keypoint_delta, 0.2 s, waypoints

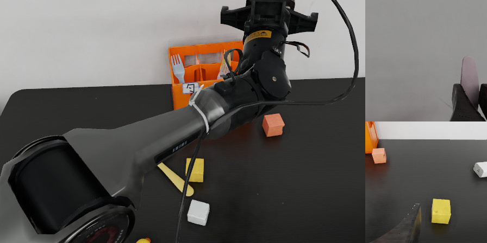R 353 432 157, 10 38 92, 100 -5 -9, 100. L 139 252 499, 28 -10 96, 96 -4 -28, 21. Camera 558, -3 75 66, 100 4 0

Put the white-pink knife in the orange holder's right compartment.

R500500500 L504532501485500506493498500
